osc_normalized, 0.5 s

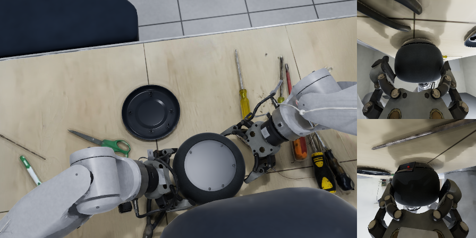R 323 -103 58, -22 64 -74, -94 -34 -1, 118. L 296 23 70, 5 -62 -79, 100 9 -1, 118. Camera 176 47 856, 31 -4 -95, -14 -99 0

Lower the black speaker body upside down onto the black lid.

[0.016, -0.054, -0.064, -0.046, -0.014, -0.002, -0.88, 0.015, 0.040, -0.054, 0.038, -0.007, 0.015, -0.88]
